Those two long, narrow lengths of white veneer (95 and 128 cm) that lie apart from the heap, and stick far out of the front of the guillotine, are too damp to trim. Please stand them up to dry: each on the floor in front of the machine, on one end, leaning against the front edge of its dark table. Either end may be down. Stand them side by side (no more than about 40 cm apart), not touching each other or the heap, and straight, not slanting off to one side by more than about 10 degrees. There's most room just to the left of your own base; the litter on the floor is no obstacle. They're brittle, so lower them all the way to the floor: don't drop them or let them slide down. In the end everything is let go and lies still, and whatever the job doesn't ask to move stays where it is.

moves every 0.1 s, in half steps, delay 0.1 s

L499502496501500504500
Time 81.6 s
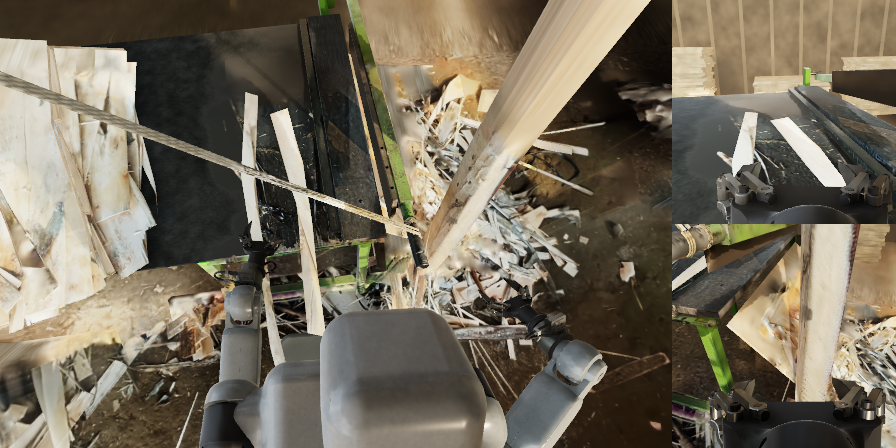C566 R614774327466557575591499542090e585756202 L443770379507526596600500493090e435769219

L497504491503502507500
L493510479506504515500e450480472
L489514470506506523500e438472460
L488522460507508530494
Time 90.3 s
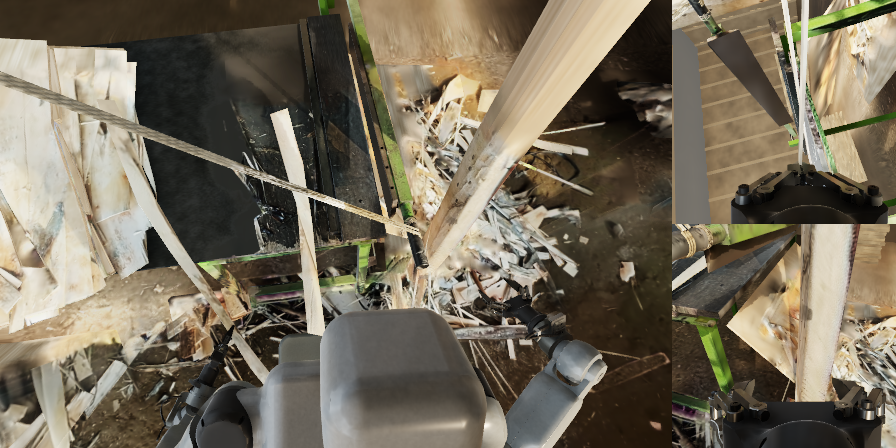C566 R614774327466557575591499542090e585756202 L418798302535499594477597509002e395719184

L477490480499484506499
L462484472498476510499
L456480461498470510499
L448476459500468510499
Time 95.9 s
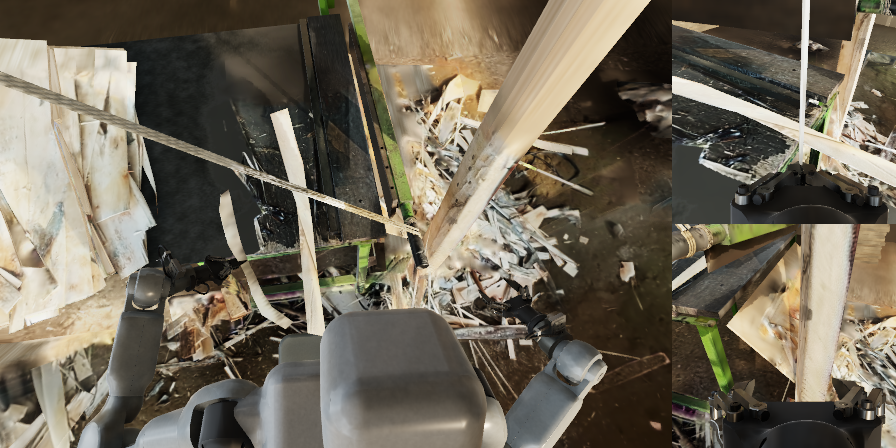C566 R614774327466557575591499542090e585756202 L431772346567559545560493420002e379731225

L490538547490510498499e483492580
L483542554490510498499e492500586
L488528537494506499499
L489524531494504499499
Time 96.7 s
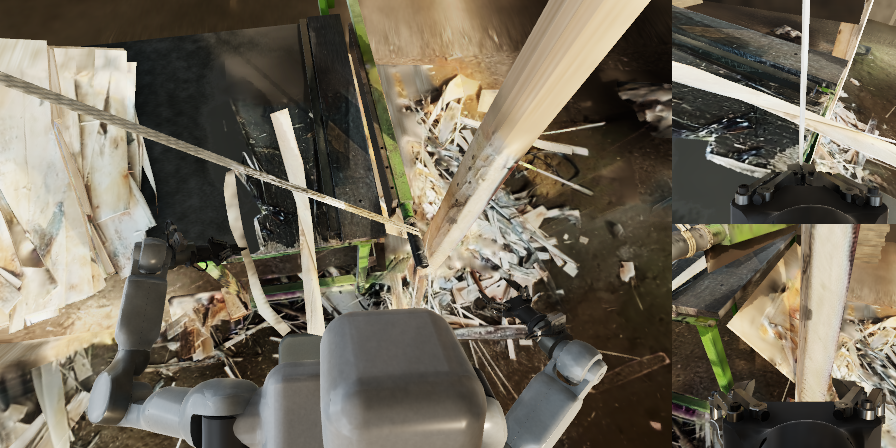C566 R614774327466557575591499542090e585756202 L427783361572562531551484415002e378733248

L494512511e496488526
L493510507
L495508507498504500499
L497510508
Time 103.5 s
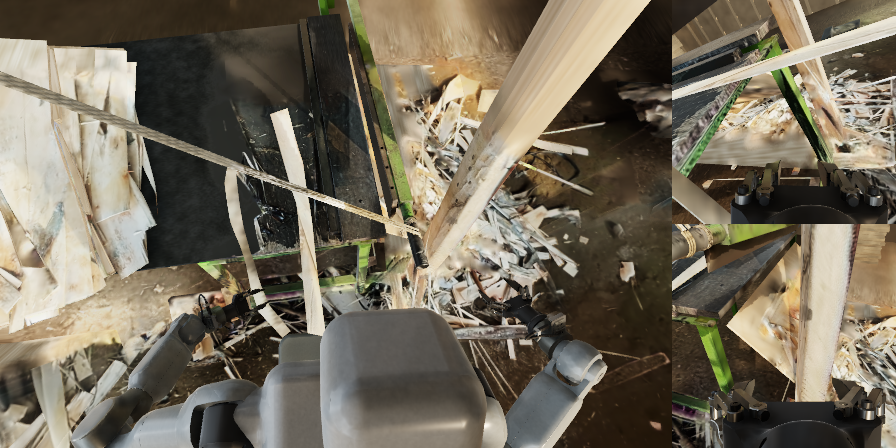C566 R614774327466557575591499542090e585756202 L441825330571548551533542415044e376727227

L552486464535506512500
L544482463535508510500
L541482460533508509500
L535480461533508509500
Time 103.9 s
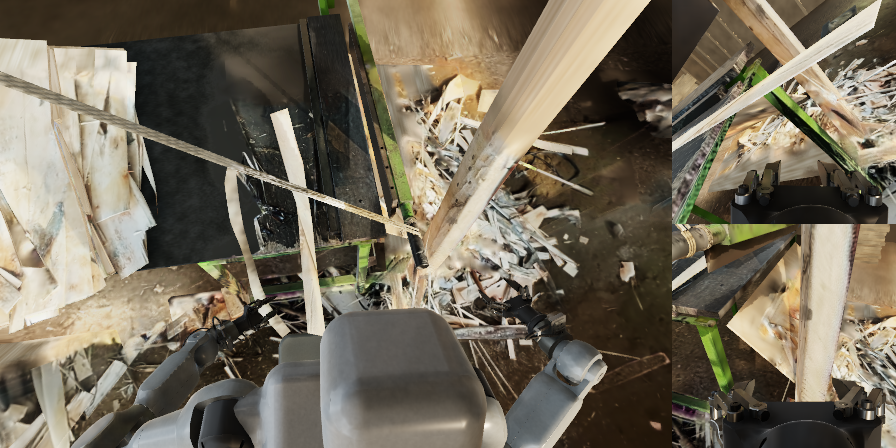C566 R614774327466557575591499542090e585756202 L450822323570541559523565428044e378726220

L533478459535510508500
L529478458536510506500
L527480458534510505500
L525482457533510507500e504500488
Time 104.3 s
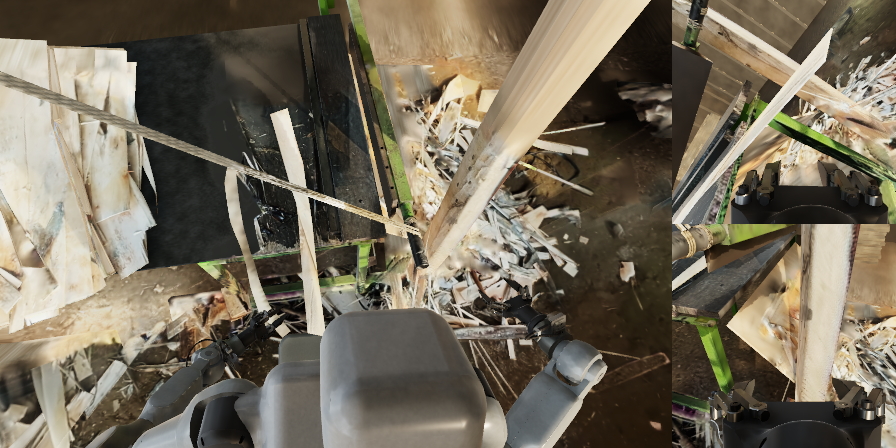C566 R614774327466557575591499542090e585756202 L458816313573527563513585449044e380727214

L523482459535510508500e504500490
L523484455534512505500
L523484457534510505500
L525484457534510505500
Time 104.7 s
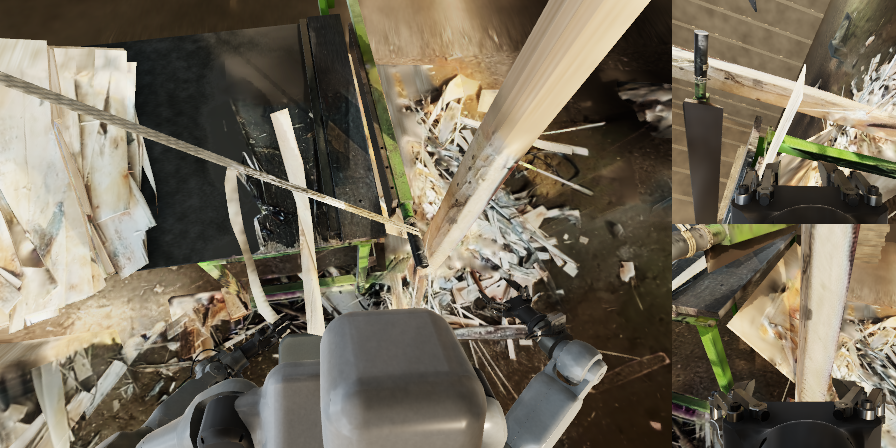C566 R614774327466557575591499542090e585756202 L463812306577515562506595470044e381727212

L527484458534510505500
L531490470530508505500
L533492481524508504500
L523494494514504502500
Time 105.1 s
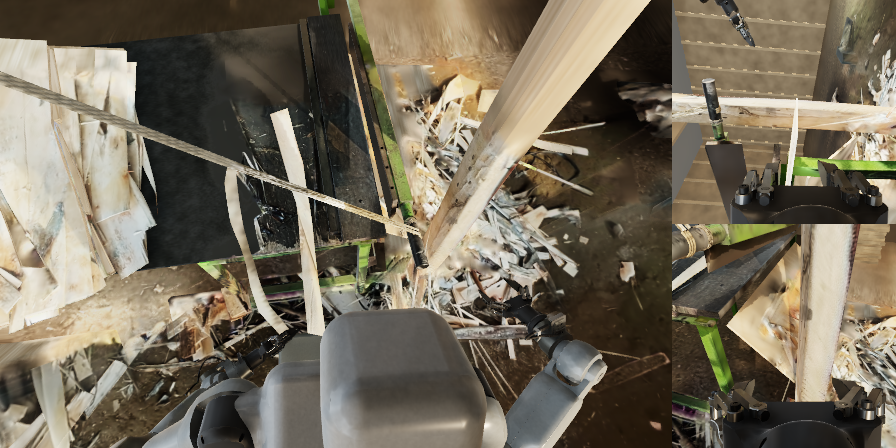C566 R614774327466557575591499542090e585756202 L469809298581504559501600492044e384730210

L517498505508502501500
L521500507
L520498511
L517498509504500501500
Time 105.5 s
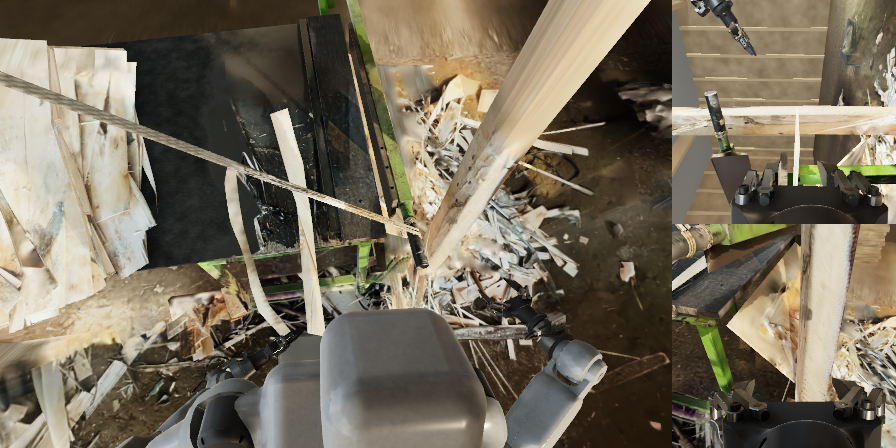C566 R614774327466557575591499542090e585756202 L473808299582501557500600498044e386733209

L517496509
L511498506
L511500506
L513500508
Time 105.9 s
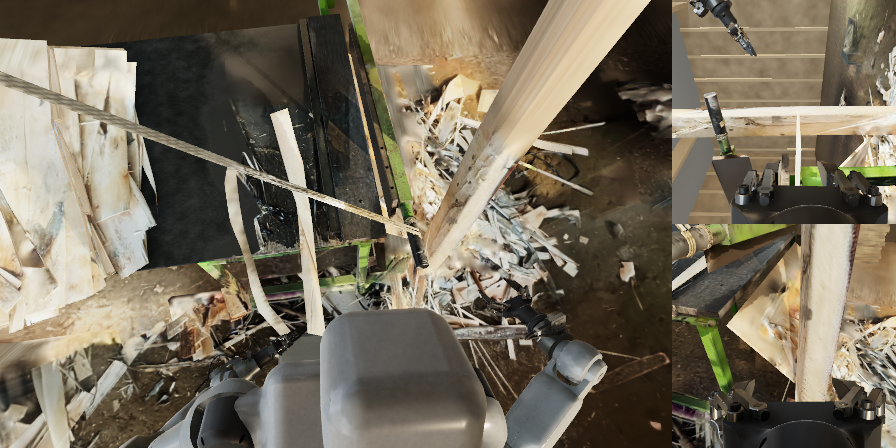C566 R614774327466557575591499542090e585756202 L476808300582501557500600499044e387735209

L513498508
L507498505
L504500503
hold
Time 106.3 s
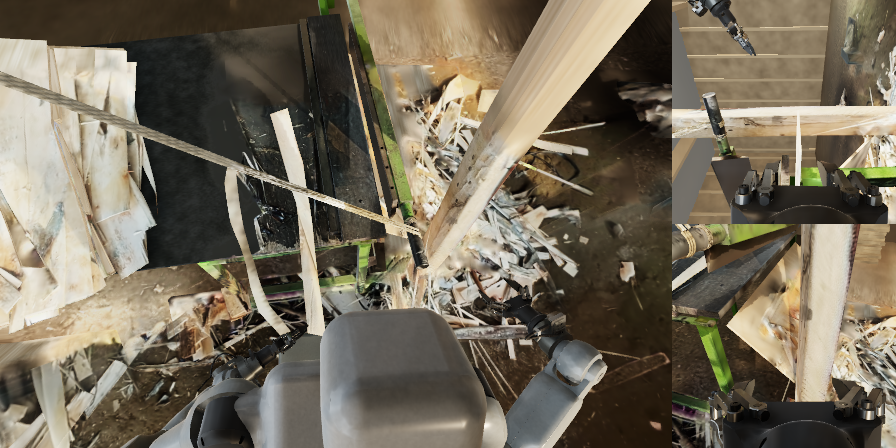C566 R614774327466557575591499542090e585756202 L477808301582500557500600499044e388736210

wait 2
L507500505502502500495
L513502510502502500495
L522502518500500500483
L531504521500500500485
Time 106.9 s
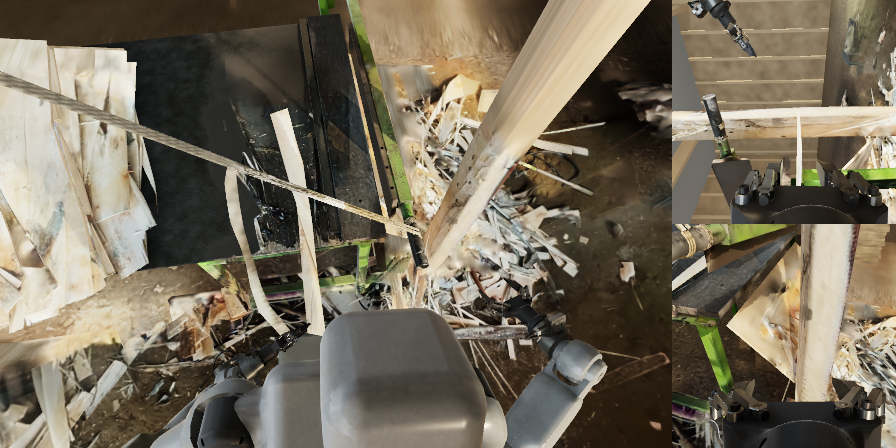C566 R614774327466557575591499542090e585756202 L479808302582500557500600500038e389737210

L528500517500500498485
L520498513500500498492
L509500506500500500476
L504500503502500500479
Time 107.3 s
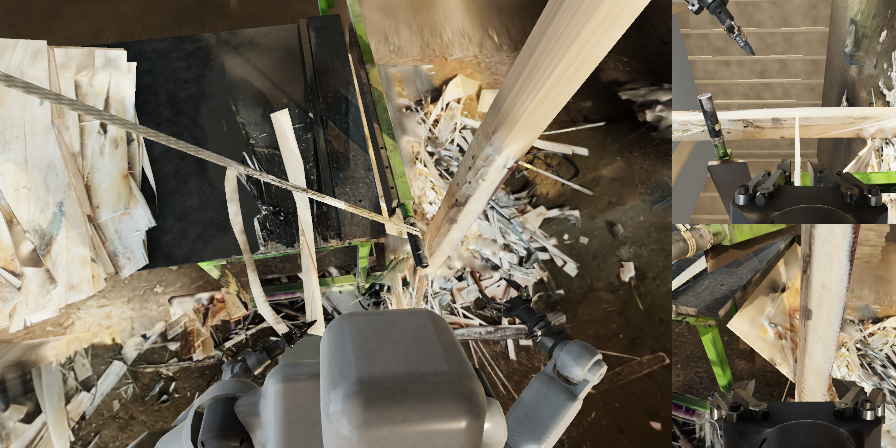C566 R614774327466557575591499542090e585756202 L484808305582500557500600500016e391741211

L500500500500500500490
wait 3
L500498500502500500499
L500494500504500501499
L500484500510500502499
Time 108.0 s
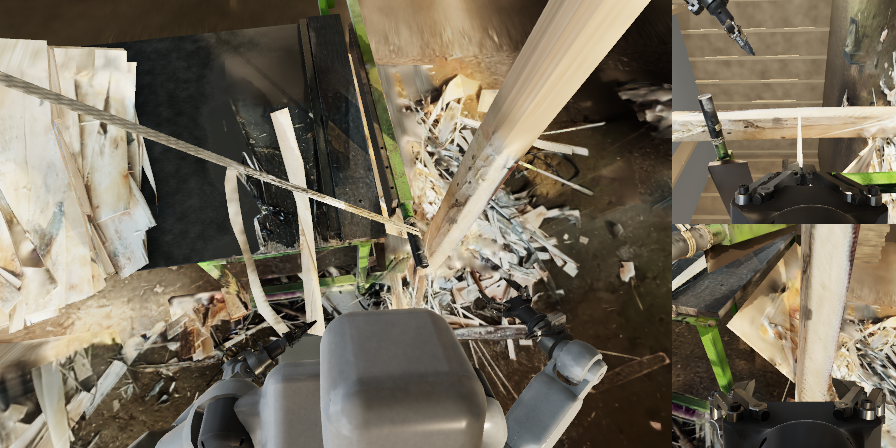C566 R614774327466557575591499542090e585756202 L484808305582500557500600501002e391741211

L500474498516500503499
L500464498522500503499
L502460498526498504499
L502454500528498504499
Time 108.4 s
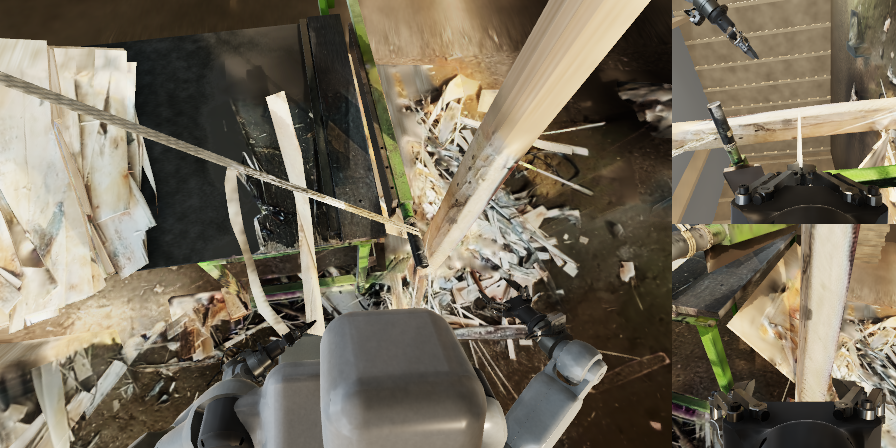C566 R614774327466557575591499542090e585756202 L484803305582495557497599513002e391740210

L502452500528498504499
L500452502528498504499
L500454502526500504499
L500462502522500503499
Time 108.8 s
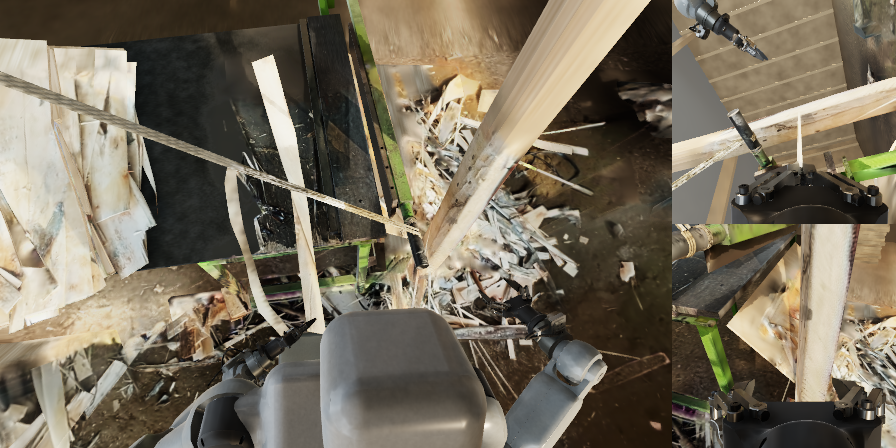C566 R614774327466557575591499542090e585756202 L484794305582486556493594533002e390739209

L499466504518498503499
L500478500512498502499
L500484500508500499499
L500492500
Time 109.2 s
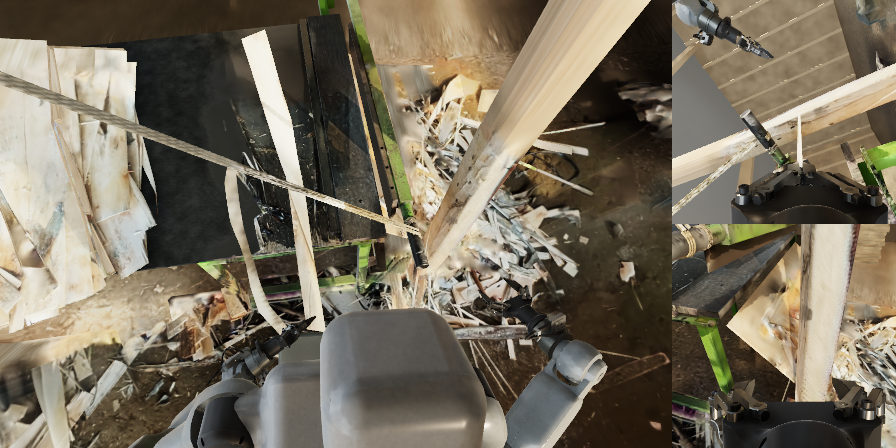C566 R614774327466557575591499542090e585756202 L484789306581482556492591541002e390739209

hold
hold
hold
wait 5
L500494500504500503499
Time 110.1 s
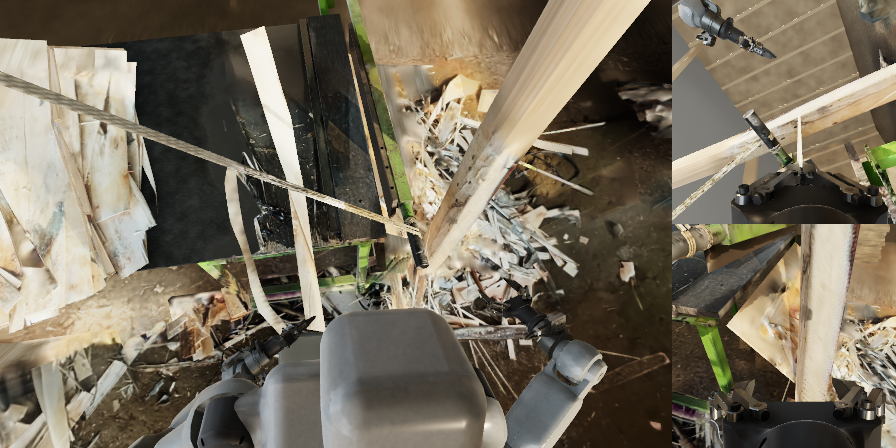C566 R614774327466557575591499542090e585756202 L484788306581481555492590542002e390739209

L498488502508498503499
L495472503516496503499
L493458503524496504499
L487444504530492505499
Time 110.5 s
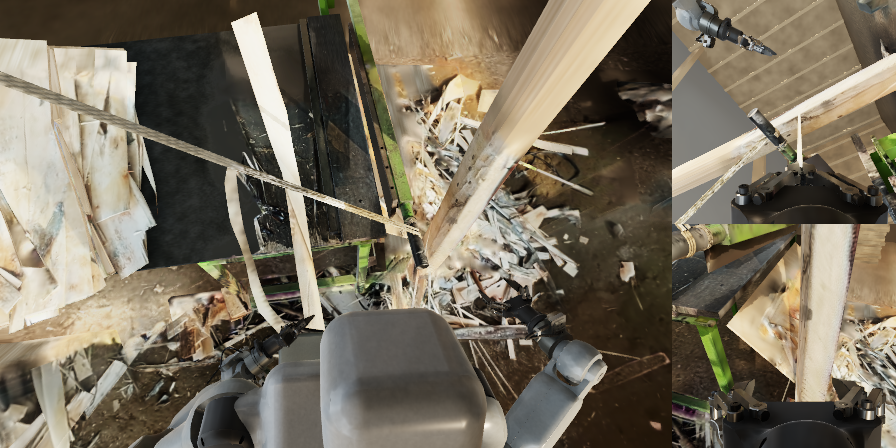C566 R614774327466557575591499542090e585756202 L483785306581478555489586550002e390738208

L481436505534488505499
L471436502532482503499
L461438502529478498499
L450450498521474493499
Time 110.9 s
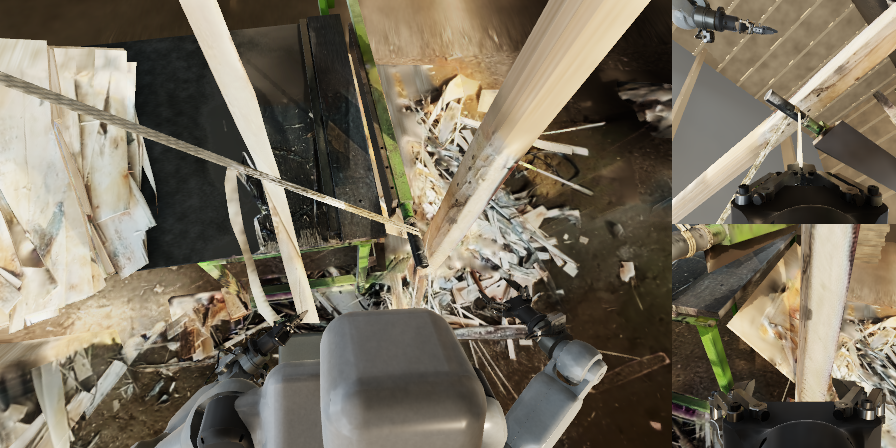C566 R614774327466557575591499542090e585756202 L478772308575467557480571568002e391736205

L440458497516470490499
L435472492508468489499e550498429
L433478491503466484499e569504420
L430486493499464482499
